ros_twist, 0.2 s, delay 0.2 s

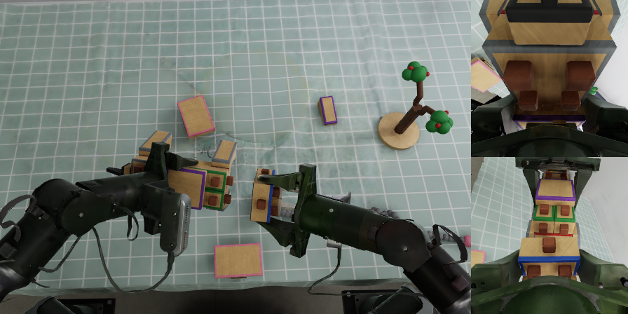R 182 -66 233, 42 78 -46, 81 -10 57, 63. L 218 62 223, 37 -60 -71, 82 -16 55, 63. Camera 3 -12 856, 38 -1 -93, -3 -100 0

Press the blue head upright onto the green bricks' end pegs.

right_twist: {linear: {x: 0.001, y: 0.029, z: 0.004}, angular: {x: 0.03, y: 0.02, z: -0.01}}
right_gripper: {position: 0.022}
left_twist: {linear: {x: 0.003, y: 0.002, z: 0.001}, angular: {x: 0.02, y: 0.02, z: 0.02}}
left_gripper: {position: 0.022}
